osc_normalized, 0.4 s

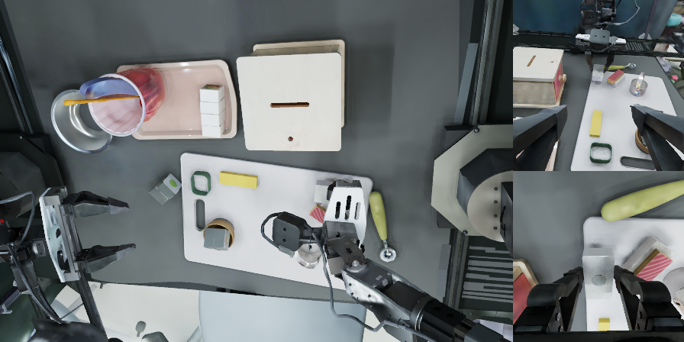R -24 -212 47, 2 18 -98, -99 12 1, 36. L 4 114 214, -7 -96 -28, -100 5 8, 61. Camera 352 -250 714, -43 24 -87, -10 -97 -22

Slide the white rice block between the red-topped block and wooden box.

[-0.003, 0.001, -0.134, 0.000, 0.000, 0.000, 0.19, 0.000, 0.000, 0.000, 0.000, 0.000, 0.000, -1.00]
